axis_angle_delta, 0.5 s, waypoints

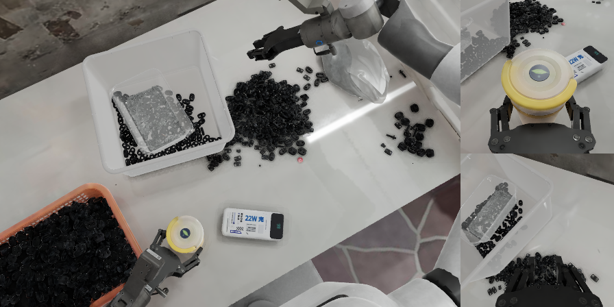R 564 -264 189, 47 55 -69, 54 -80 -26, 28. L 275 76 100, 36 -83 -42, -92 -40 0, 72. Camera 163 24 1016, 25 -14 -96, -49 -87 0

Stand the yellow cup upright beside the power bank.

right position: 0.0 0.0 0.0; gripper: 2.8
left position: -1.0 2.0 0.7; rotation: 0.47 0.85 -0.24 0.4; gripper: 7.2
